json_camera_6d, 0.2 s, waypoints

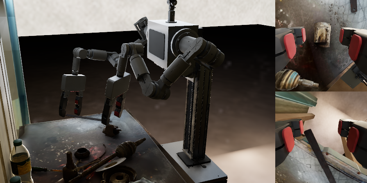R -488 161 2077, -15 97 18, 65 -3 76, 106. L -157 163 1737, -20 87 45, 55 -28 79, 106. Base. Camera 856, 0 -94 -34
{"right": {"position": [-0.488, 0.161, 2.077], "rotation": [-0.744, -0.233, 0.627, 0.650, -0.034, 0.759], "gripper": 0.106}, "left": {"position": [-0.157, 0.163, 1.737], "rotation": [-0.813, -0.405, 0.419, 0.547, -0.283, 0.788], "gripper": 0.106}, "base": [0.000, 0.000, 0.000]}

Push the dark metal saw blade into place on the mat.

{"right": {"position": [-0.475, 0.158, 2.078], "rotation": [-0.759, -0.225, 0.610, 0.635, -0.053, 0.771], "gripper": 0.106}, "left": {"position": [-0.157, 0.163, 1.737], "rotation": [-0.813, -0.404, 0.419, 0.546, -0.283, 0.788], "gripper": 0.106}, "base": [0.000, 0.000, 0.000]}
